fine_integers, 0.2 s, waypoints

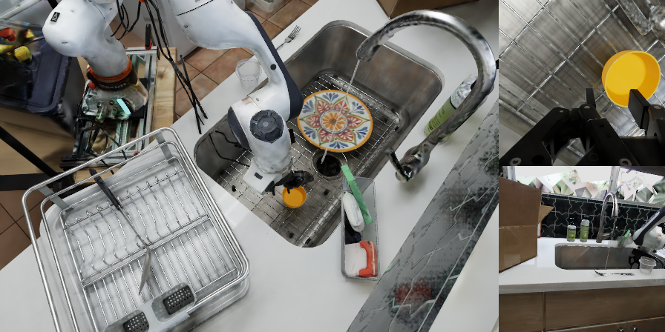R 485 -398 109, 17 0 -99, 99 -2 17, 40. Camera 367 -756 976, 3 46 -89, 100 -8 0
48506,-39776,10918,21514,21126,1774,3985

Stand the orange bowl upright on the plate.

49069,-39509,7960,21322,21219,1945,3994
